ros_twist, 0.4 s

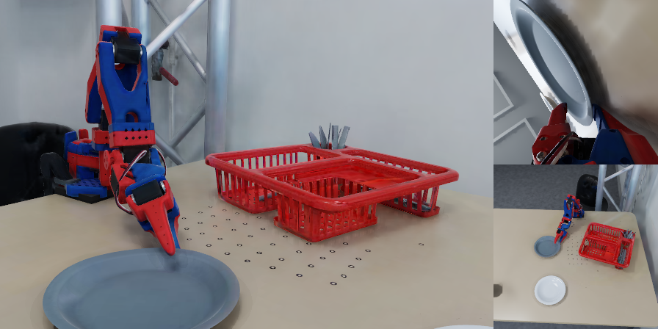R 244 -145 23, 76 -44 -47, -14 60 -79, 24. Camera 511 -480 219, -47 85 -23, 87 49 5

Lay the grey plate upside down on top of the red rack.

twist: {linear: {x: 0.001, y: 0.000, z: -0.001}, angular: {x: 0.00, y: 0.00, z: -0.01}}
gripper: {position: 0.000}
